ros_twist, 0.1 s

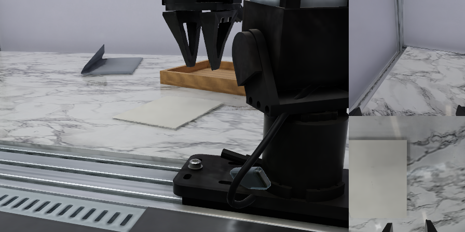R 200 -264 81, -2 -1 -100, -25 -97 1, 29. L 357 434 127, 94 30 -14, 31 -95 1, 94. Camera -315 -401 161, 91 31 -29, 32 -95 -2

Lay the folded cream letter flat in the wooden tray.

right_twist: {linear: {x: -0.004, y: -0.002, z: -0.076}, angular: {x: 0.00, y: 0.00, z: 0.00}}
right_gripper: {position: 0.029}
left_twist: {linear: {x: 0.000, y: 0.000, z: 0.000}, angular: {x: 0.00, y: 0.00, z: 0.00}}
left_gripper: {position: 0.094}
